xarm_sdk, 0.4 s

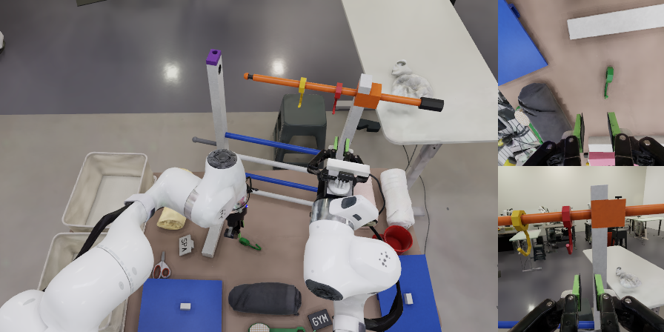R 521 -225 527, 97 -23 1, -23 -97 1, 20. L 466 19 182, -7 -7 -100, 96 -27 -5, 32. Camera 3 -10 1233, 55 0 -84, -1 -100 0
right.set_servo_cartesian([521.1, -225.4, 527.0, 38.7, -89.3, 127.7])
right.set_gripper_position(197)
left.set_servo_cartesian([466.0, 19.1, 181.8, -177.3, 4.8, 74.4])
left.set_gripper_position(317)

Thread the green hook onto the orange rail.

right.set_servo_cartesian([521.2, -225.5, 527.1, 39.4, -89.2, 127.0])
right.set_gripper_position(204)
left.set_servo_cartesian([470.2, -10.7, 144.1, -178.6, 2.6, 69.2])
